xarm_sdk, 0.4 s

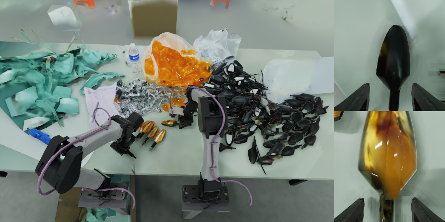R 368 -124 20, -17 34 -93, 99 3 -17, 48. L 191 165 75, 10 23 -97, 85 -53 -3, 42. Camera -163 -43 901, 57 0 -82, 3 -100 2
right.set_servo_cartesian([368.3, -123.7, 19.8, -169.7, -19.9, 87.9])
right.set_gripper_position(457)
left.set_servo_cartesian([191.1, 164.8, 75.5, -178.0, -14.2, 57.7])
left.set_gripper_position(401)

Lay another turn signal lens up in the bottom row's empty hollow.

right.set_servo_cartesian([368.1, -123.7, 19.8, -169.7, -19.9, 88.0])
right.set_gripper_position(452)
left.set_servo_cartesian([173.5, 126.3, 48.7, -164.6, -13.2, 50.9])
left.set_gripper_position(289)
